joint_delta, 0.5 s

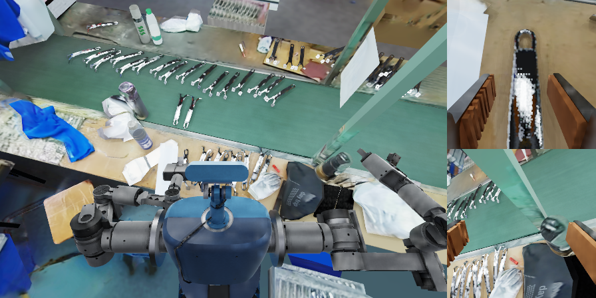R joints 112 -3 -114 102 119 57, 239 -491 412, 79 0 -62, -34 -84 -42, 68. L joints 8 69 -122 -8 102 -92, 358 181 44, 71 2 -70, 2 -100 -1, 35. Camera -26 -15 1078, 40 0 -92, 0 -100 0

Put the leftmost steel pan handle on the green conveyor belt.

L623504498624502523474
